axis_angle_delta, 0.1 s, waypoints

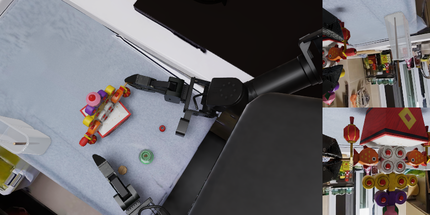R 406 -145 123, 95 33 -3, 3 1 100, 3. L 352 91 122, 95 -30 -3, -2 -15 99, 49. Camera 176 27 926, 12 -19 -97, -84 -55 0

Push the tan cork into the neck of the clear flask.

right position: 0.0 -0.1 0.0; rotation: 0.50 -0.86 -0.10 0.4; gripper: 0.0
left position: -3.1 0.2 -0.2; rotation: 0.97 -0.11 -0.21 22.0; gripper: 4.9
